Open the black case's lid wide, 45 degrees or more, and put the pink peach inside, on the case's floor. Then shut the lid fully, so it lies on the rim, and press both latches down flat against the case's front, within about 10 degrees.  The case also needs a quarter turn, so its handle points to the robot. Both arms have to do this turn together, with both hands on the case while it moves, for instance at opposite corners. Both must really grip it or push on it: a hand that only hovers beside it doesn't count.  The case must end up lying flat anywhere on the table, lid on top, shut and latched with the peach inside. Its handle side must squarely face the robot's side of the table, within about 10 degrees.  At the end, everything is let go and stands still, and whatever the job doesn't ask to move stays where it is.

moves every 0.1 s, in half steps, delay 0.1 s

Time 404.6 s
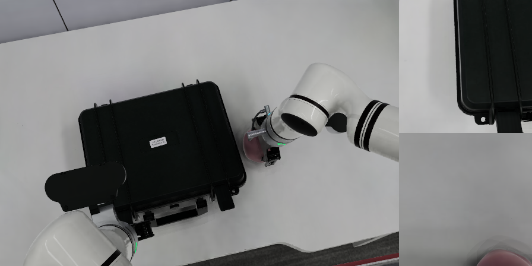C568 R534703329494597522525523406060e577600282 L473680281493596527597500525022e440615226

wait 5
R498488498 L500490502
R498474498 L499478504496500499490
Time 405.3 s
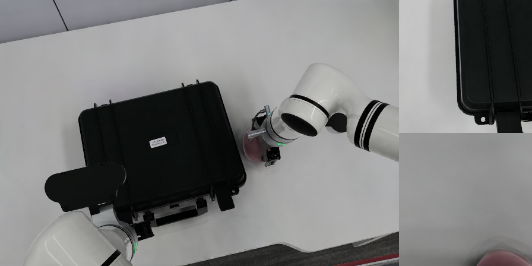C568 R533702328493597522524523406060e578600282 L473680281493596527597500525022e440615227

R500452500 L498454510492500499490
R505436505 L497436516490500498490
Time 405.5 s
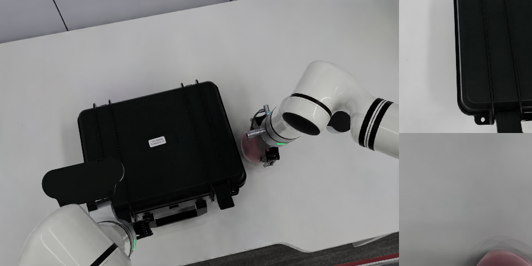C568 R533699328493597521525522406060e579599282 L473677281494597524597500526022e441614229

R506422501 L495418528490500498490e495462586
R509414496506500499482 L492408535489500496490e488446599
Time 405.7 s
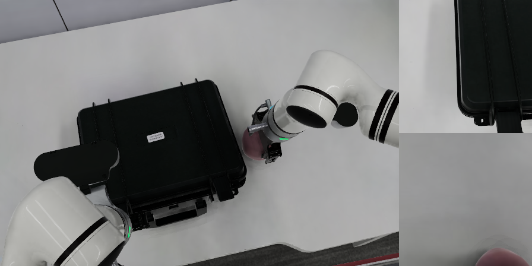C568 R533693327493598521524522406051e582597284 L472670282494598520597500526022e441612236

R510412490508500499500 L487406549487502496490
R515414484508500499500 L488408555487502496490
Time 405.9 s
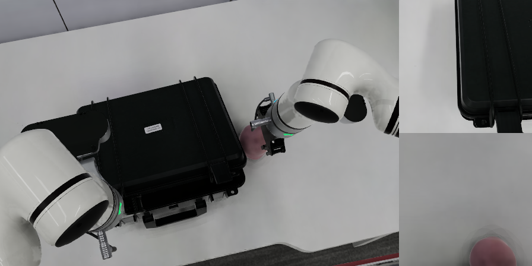C568 R533684326493597523524524406040e586595286 L471661286496599515597500526022e440606245

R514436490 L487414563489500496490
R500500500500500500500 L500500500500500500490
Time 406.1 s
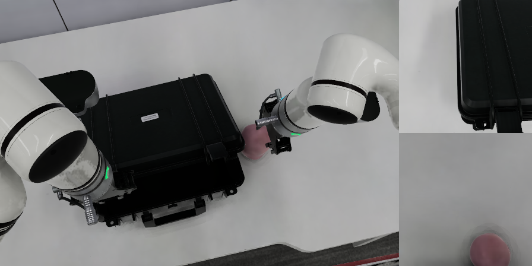C568 R534675324493596526524527407040e589593286 L469650293498600508597500526022e441600254

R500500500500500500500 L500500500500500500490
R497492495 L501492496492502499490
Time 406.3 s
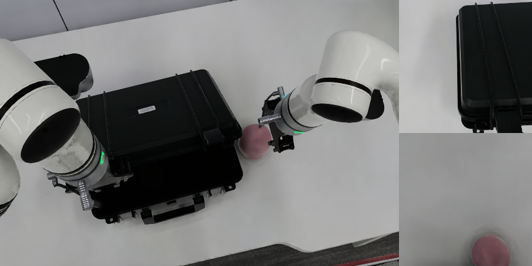C568 R534676324493597525524526407040e589592287 L469652292497599510596500526022e441599255

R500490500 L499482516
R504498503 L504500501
